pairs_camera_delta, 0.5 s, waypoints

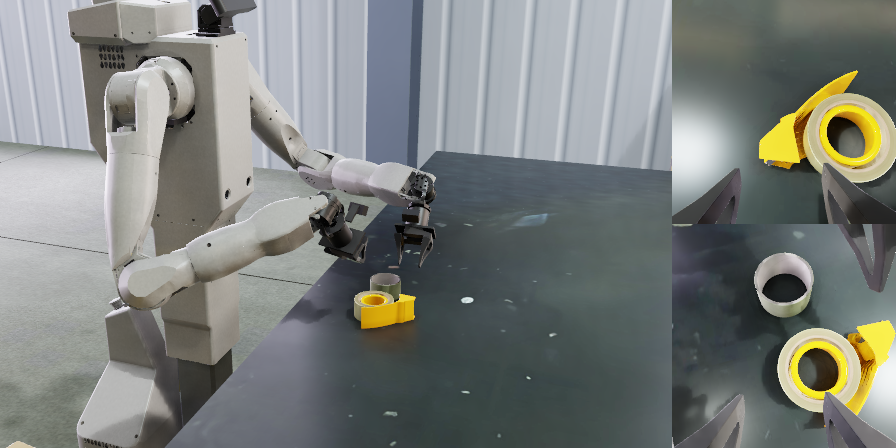R 44 82 1863, 35 54 76, 81 23 -53, 48. L 189 96 1904, -21 89 -39, -96 -10 27, 49. Camera 885, 0 -94 -34

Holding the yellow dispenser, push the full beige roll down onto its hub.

done
